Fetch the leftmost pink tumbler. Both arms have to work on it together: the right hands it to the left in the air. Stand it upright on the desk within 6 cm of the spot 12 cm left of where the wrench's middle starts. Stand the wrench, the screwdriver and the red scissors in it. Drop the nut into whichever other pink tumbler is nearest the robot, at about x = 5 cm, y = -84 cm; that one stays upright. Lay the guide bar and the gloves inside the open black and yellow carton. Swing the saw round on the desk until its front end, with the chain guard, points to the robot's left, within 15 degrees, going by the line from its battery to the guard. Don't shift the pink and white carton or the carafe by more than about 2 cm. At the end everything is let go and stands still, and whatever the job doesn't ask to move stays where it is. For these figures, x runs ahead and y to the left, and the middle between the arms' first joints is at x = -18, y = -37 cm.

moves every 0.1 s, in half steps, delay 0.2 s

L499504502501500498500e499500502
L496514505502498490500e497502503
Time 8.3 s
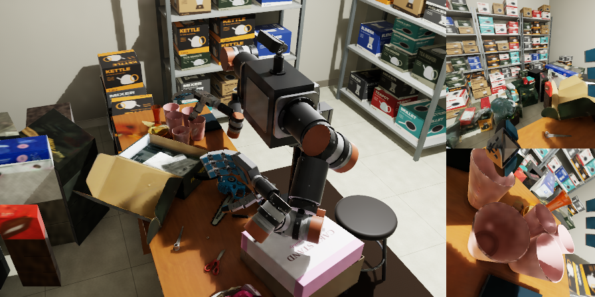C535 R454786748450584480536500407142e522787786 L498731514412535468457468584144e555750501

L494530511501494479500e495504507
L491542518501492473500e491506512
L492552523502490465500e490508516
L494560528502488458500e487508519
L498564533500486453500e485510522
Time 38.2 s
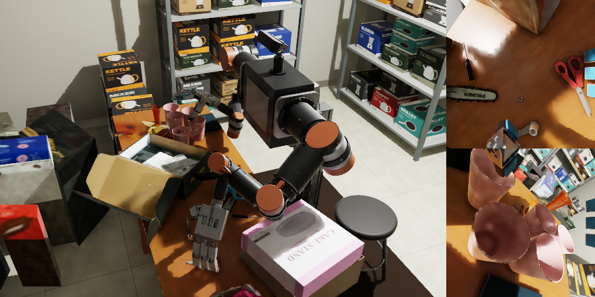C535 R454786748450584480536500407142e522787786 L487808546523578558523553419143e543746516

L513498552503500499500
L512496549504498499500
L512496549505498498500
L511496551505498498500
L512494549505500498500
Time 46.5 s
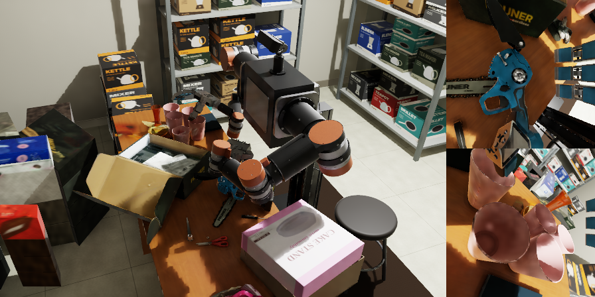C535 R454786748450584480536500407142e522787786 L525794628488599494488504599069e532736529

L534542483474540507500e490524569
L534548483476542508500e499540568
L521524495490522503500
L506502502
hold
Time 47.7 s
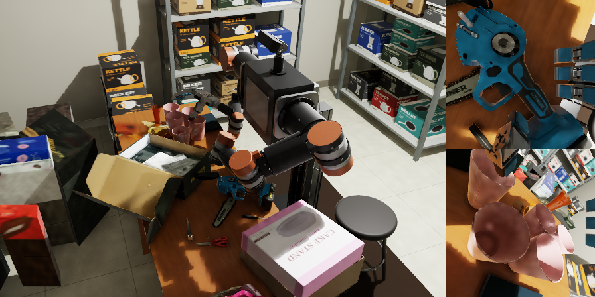C535 R454786748450584480536500407142e522787786 L535812624475594477523529593069e529741548

L503542503
L508522503498500499482
L509504505498500499482
L500500500500500500505
L500500500
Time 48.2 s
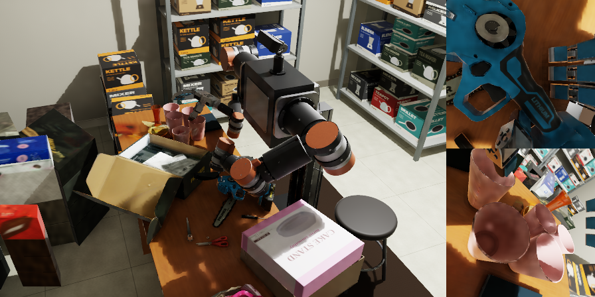C535 R454786748450584480536500407142e522787786 L536819625476594477523529593050e532748550

L500508500
hold
hold
hold
hold
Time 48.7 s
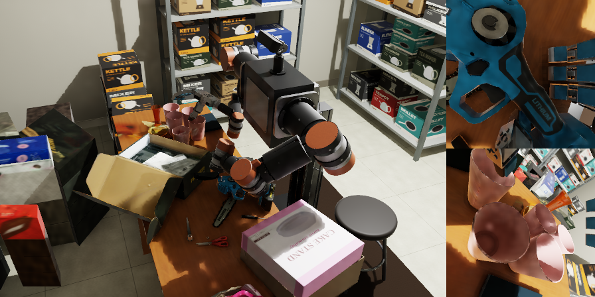C535 R454786748450584480536500407142e522787786 L536820625476594477523528593050e532749551

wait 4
L497500501
L496500501
L496498501
L495498502
L495498502
Le507514505
L499500502497500501480e508516503
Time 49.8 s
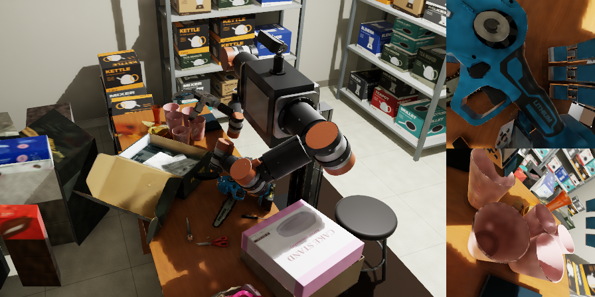C535 R454786748450584480536500407142e522787786 L536820625476594477523528593050e532749551

L503500503500500500480
L501500503500500500473
L500500500500500500470
L500500500500500500493
hold
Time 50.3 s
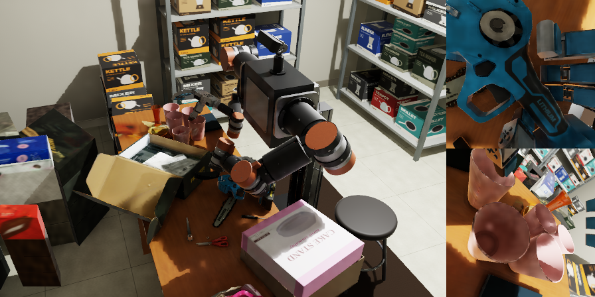C535 R454786748450584480536500407142e522787786 L536820625476594477523529593009e533750552

hold
hold
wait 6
L498490510500488500500
L499482519500476500500
L497488526502474501500
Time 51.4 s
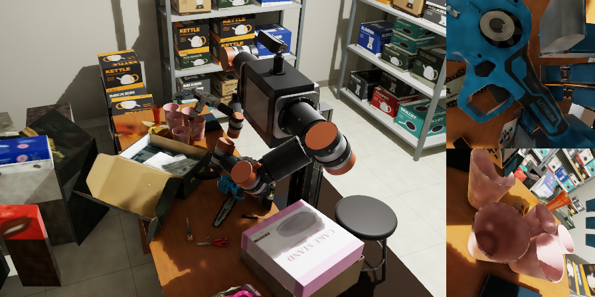C535 R454786748450584480536500407142e522787786 L536819626476594476521529593006e533751551

L494496534501472503500
L493498538499472502500
L491500537500474500500
L488500538500474500500
L489500536500474500500
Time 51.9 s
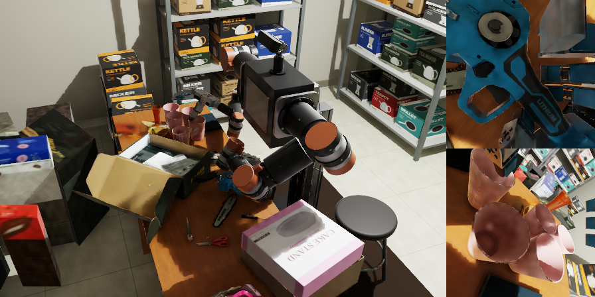C535 R454786748450584480536500407142e522787786 L534817635483594470495529595005e534752546

L495500519502486501500e507512498
Le506510500
hold
hold
hold
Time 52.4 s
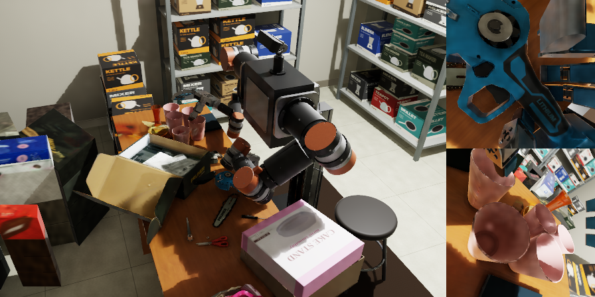C535 R454786748450584480536500407142e522787786 L532817641487594469481529594005e535753546

L488500527500484500500
L478500554500466500500
L474502552499470502500
L473504544499478502500
L473504545502478501500
L472506543499480502500
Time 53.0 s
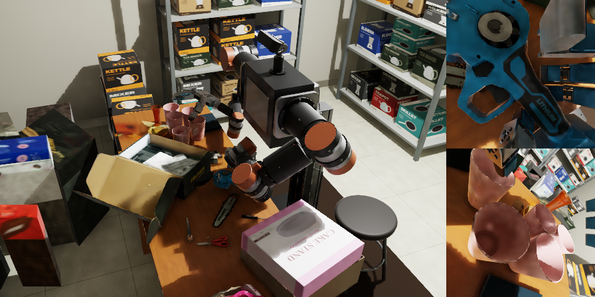C535 R454786748450584480536500407142e522787786 L527817651495594466462529588005e535754550

L472510541499482502500
L470514540502484501500e513522539
L485510522500490500500
L500500506
hold
